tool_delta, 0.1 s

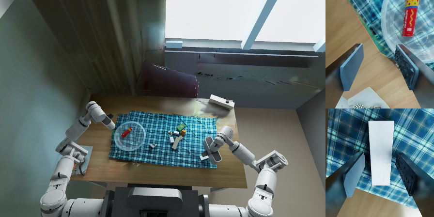R 318 1266 324, 0 100 0, -31 0 95, 42. L -355 1155 506, 6 99 8, 75 1 -67, 41. Camera 1288, 1 87 49, 100 -1 0

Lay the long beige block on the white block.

R506505476499500509501 L500500500500500500499
